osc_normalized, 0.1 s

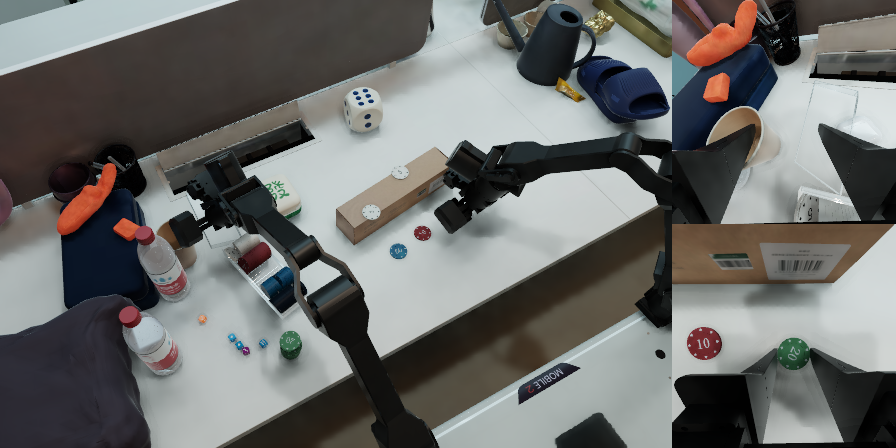R 385 -94 14, 30 4 -95, 15 -99 1, 35. L 606 439 83, 59 46 -66, 34 -88 -31, 73. Camera -59 472 981, 48 -26 -84, -48 -88 0

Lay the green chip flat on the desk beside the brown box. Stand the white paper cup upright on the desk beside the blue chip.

[0.007, 0.009, 0.031, 0.001, -0.008, 0.000, 0.30, 0.000, 0.001, -0.003, 0.005, 0.004, -0.007, 0.37]
